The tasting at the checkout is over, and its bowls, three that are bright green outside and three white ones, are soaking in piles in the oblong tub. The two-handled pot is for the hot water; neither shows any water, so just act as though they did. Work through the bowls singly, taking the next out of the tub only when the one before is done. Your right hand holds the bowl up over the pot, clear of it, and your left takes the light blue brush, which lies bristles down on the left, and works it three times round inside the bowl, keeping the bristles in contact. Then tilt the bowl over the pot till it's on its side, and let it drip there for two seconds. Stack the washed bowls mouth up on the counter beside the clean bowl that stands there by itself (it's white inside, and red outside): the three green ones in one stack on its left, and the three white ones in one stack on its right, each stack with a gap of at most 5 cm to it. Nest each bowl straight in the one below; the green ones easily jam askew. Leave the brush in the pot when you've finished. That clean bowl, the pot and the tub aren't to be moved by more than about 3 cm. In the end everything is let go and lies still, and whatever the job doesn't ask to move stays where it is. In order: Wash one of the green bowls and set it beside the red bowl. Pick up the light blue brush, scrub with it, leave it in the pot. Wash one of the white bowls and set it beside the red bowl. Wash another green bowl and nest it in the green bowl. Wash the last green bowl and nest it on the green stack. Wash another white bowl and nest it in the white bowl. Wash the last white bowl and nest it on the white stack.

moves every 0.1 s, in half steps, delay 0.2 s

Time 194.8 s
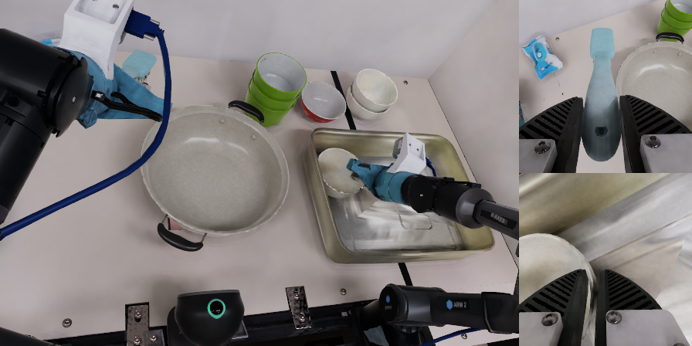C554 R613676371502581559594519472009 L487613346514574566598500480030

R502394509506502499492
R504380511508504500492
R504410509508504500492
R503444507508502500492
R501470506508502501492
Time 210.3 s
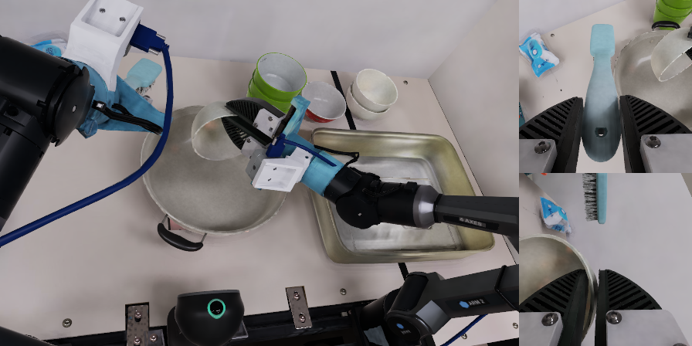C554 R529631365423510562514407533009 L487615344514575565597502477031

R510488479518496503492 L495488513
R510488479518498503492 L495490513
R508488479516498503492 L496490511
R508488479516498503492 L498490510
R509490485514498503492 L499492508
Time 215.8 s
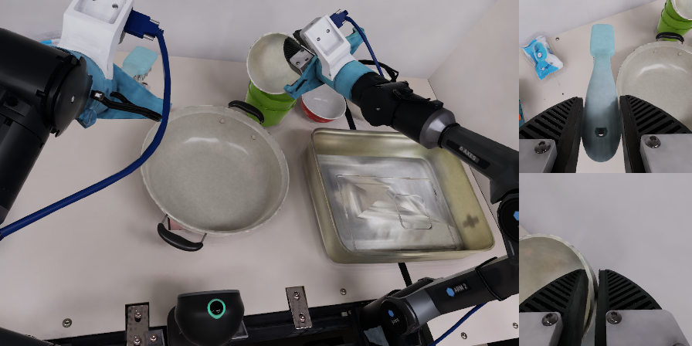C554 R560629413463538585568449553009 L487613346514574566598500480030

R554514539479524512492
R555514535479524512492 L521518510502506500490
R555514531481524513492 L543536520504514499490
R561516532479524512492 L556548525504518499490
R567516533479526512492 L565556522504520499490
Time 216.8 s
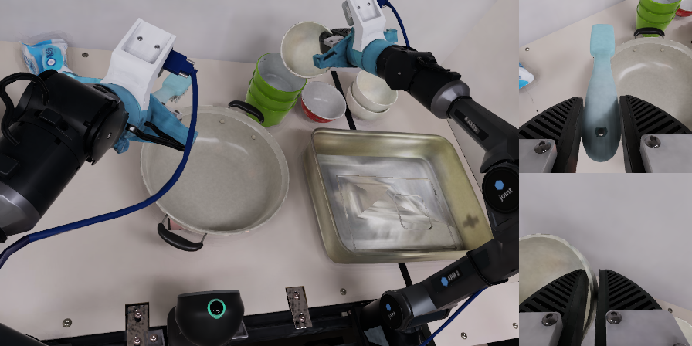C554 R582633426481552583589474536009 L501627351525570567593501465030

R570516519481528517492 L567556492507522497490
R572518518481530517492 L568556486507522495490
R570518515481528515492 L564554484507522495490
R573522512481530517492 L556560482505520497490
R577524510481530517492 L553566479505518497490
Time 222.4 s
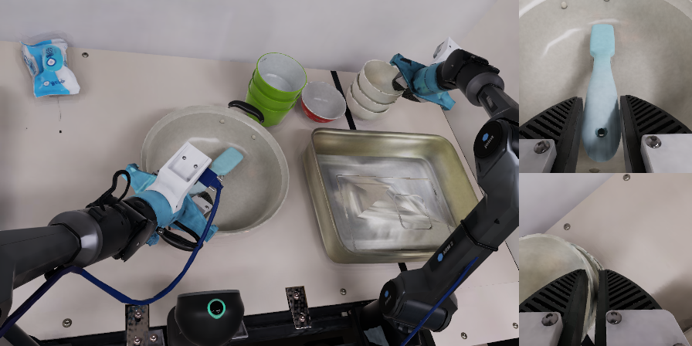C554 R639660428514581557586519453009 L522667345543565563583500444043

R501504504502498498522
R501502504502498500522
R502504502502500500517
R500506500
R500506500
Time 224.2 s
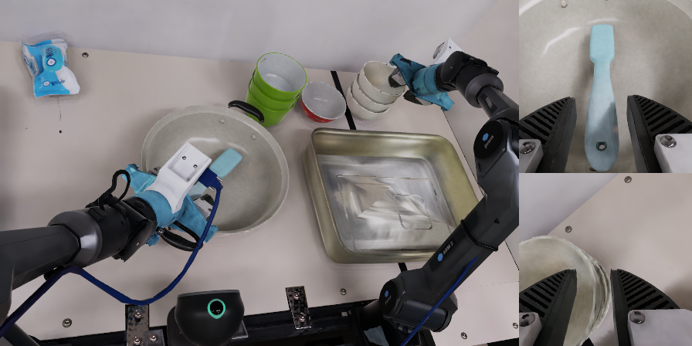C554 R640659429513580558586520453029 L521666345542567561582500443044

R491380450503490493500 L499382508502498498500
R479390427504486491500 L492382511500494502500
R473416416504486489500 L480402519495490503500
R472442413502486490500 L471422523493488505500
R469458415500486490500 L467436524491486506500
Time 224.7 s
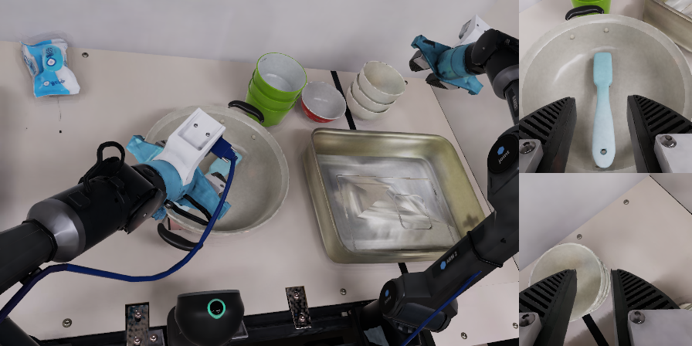C554 R639637420514577562590517459029 L522646347541567562583501444044

R467466414500486490500 L463444526489484506500
R467470414500486490500 L460450527486484508500
R467472414502484488500 L456458528484484507500
R470478411503484486500 L455460524484484509500
R472484411503484486500 L454460518484484507500
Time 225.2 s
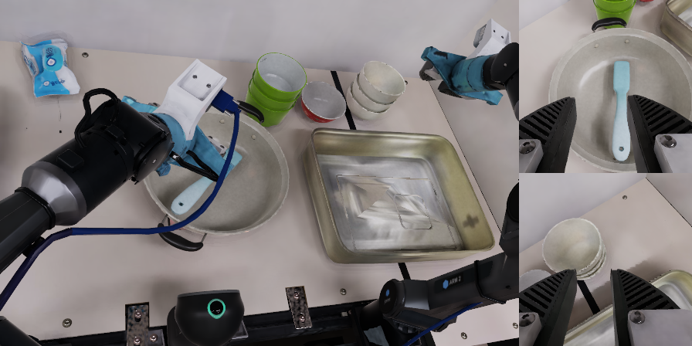C554 R634630403514575565593512466029 L515635352531574560588501453044

R473486418503484486500 L459462515485486505500
R480490441502488490500 L468472510489490504500
R483494450502490490500 L483484505493494503500
R484500454500490492500 L494492501
R486502457500490492500 L498494502
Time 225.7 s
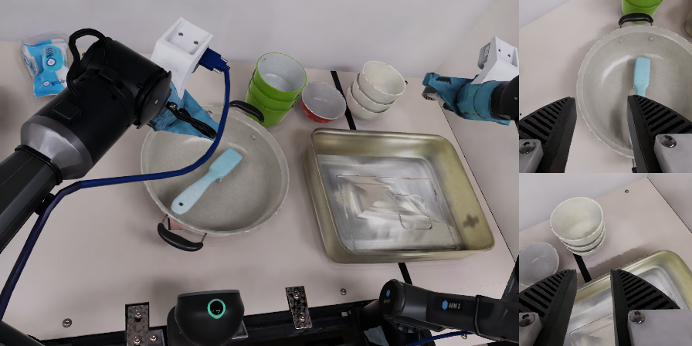C554 R630627389514572568596506473029 L507629354523580555592501461044

R487500463500492492500 L499492504
R487500469499494494500 L499490504
R489500473499494496500 L499490504
R493502474499494496500 L499492504
R492502476499494496500 L500496502
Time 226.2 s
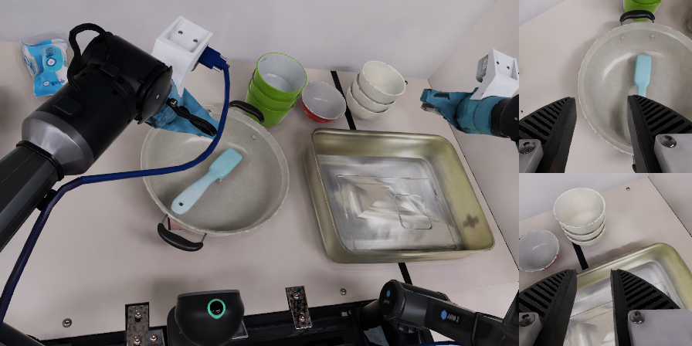C554 R628627382515571569597502477029 L507629354523581555592501461044

R490502476
R490502478
R491502482
R492502488
R493502493
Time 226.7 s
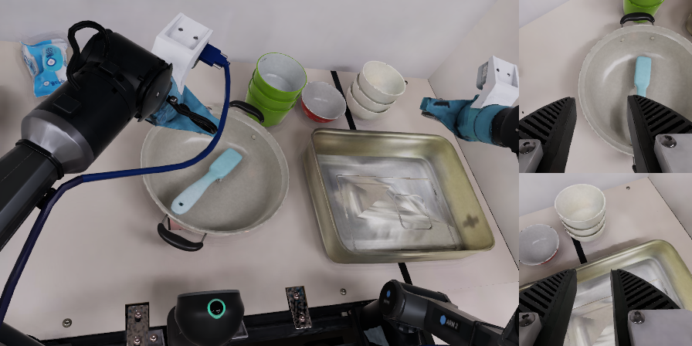C554 R628627379515570570598501479029 L507628355523580555592501461044

R495502493
R495502493
R495502493
R497502495
R499500496
hold
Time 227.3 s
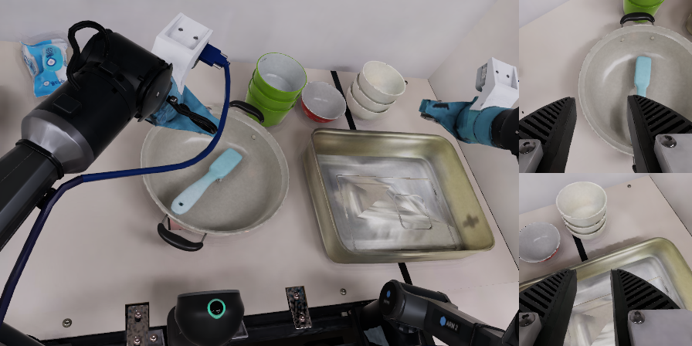C554 R627627378514571569598501479029 L507628355523580555592501461044

hold
hold
hold
hold
hold
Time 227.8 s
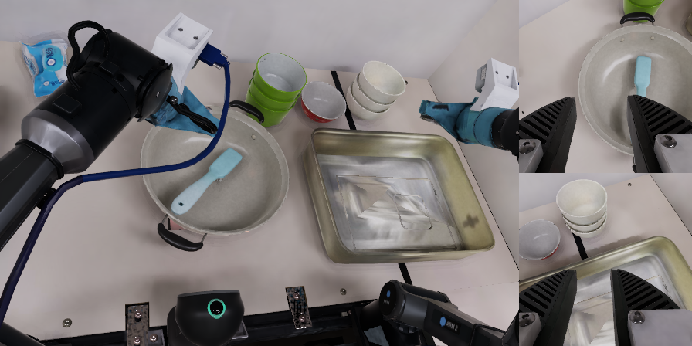C554 R627627378514571569598500480029 L507628355523581555592501461044

hold
hold
hold
hold
hold
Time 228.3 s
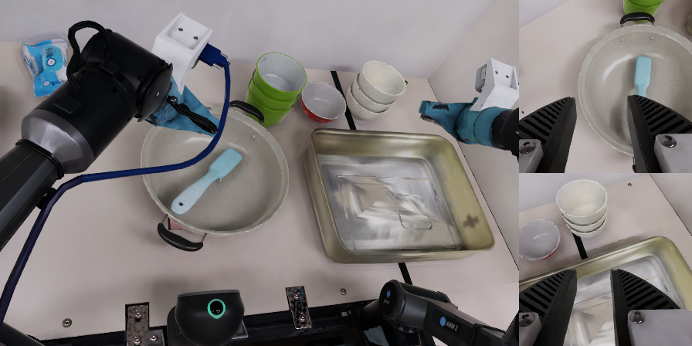C554 R627627378514571569598500480029 L507628355523581555592501461044

hold
hold
hold
hold
hold
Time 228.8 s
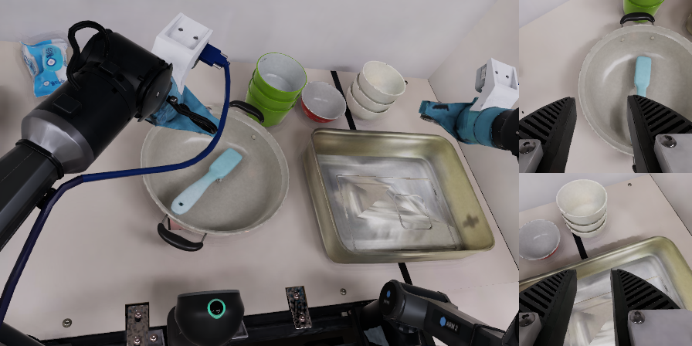C554 R627627378514571569598500480029 L507628355523581555592501461044

done
